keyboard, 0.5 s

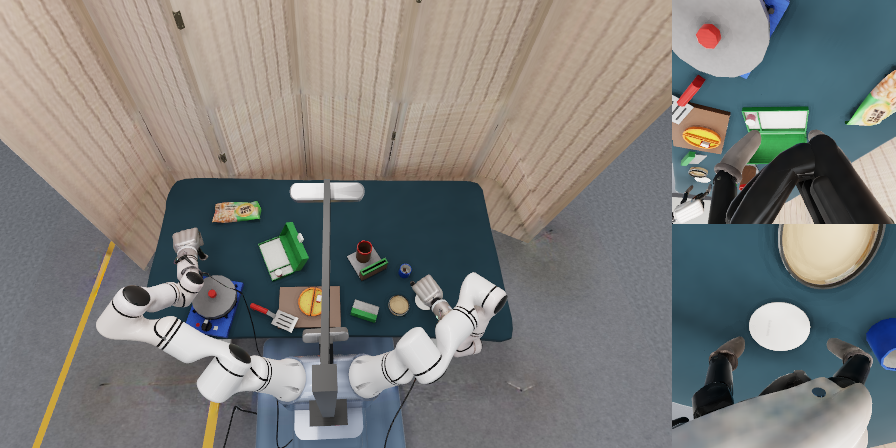R 348 1353 458, 25 96 14, -56 2 83, 85, tips 13 78 140, 5 152 151, -8 78 94, -25 81 77, -43 76 77. L -443 1175 561, 42 89 17, -39 0 92, 44, tips 22 91 124, 45 128 144, 34 76 79, 51 74 70, 61 80 51. Camera 1396, 1 87 49, 100 -1 0

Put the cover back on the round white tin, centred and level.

R> d3 f5 z7 L> z6
